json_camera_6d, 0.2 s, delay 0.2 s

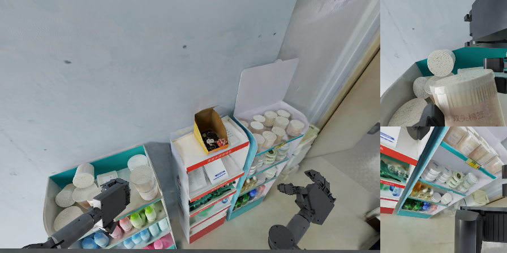R 457 261 716, -16 3 99, -98 7 -16, 124, tips -60 -28 152, -102 -169 146, -78 -190 142, -6 -90 64. L -342 277 642, -87 17 46, 30 -56 77, 78, tips -57 69 138, -78 163 130, -49 175 130, -11 105 32. Base. Camera 778, 0 -75 -66
{"right": {"position": [0.457, 0.261, 0.716], "rotation": [0.078, 0.997, -0.019, -0.984, 0.074, -0.163], "gripper": 0.124, "thumb": [-0.060, -0.028, 0.152], "index": [-0.102, -0.169, 0.146], "middle": [-0.078, -0.190, 0.142], "ring": [-0.006, -0.090, 0.064]}, "left": {"position": [-0.342, 0.277, 0.642], "rotation": [-0.392, -0.810, -0.436, 0.302, -0.561, 0.771], "gripper": 0.078, "thumb": [-0.057, 0.069, 0.138], "index": [-0.078, 0.163, 0.130], "middle": [-0.049, 0.175, 0.130], "ring": [-0.011, 0.105, 0.032]}, "base": [0.000, 0.000, 0.000]}

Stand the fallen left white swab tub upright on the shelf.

{"right": {"position": [0.457, 0.261, 0.716], "rotation": [0.078, 0.997, -0.018, -0.984, 0.074, -0.163], "gripper": 0.124, "thumb": [-0.060, -0.028, 0.152], "index": [-0.103, -0.170, 0.146], "middle": [-0.079, -0.190, 0.142], "ring": [-0.006, -0.090, 0.064]}, "left": {"position": [-0.339, 0.285, 0.644], "rotation": [-0.253, -0.733, -0.632, 0.255, -0.680, 0.687], "gripper": 0.062, "thumb": [-0.057, 0.069, 0.138], "index": [-0.078, 0.164, 0.130], "middle": [-0.049, 0.176, 0.130], "ring": [-0.011, 0.105, 0.032]}, "base": [0.000, 0.000, 0.000]}
